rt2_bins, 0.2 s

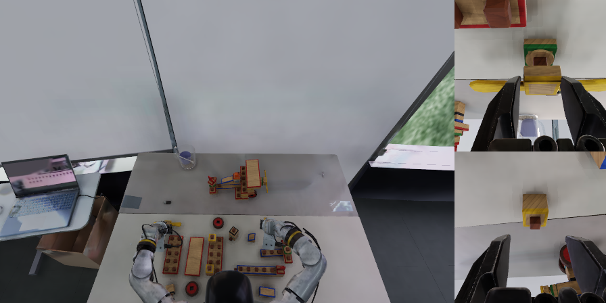R 371 -183 88, 49 -9 -87, 19 98 1, 44. L 389 278 50, 51 -5 -86, 9 100 -1, 31. Camera -67 -1 1086, 65 -1 -76, -3 -100 -2

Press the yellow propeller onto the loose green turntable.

0 128 128 128 128 128 128 113 128 128 127 128 128 128 255
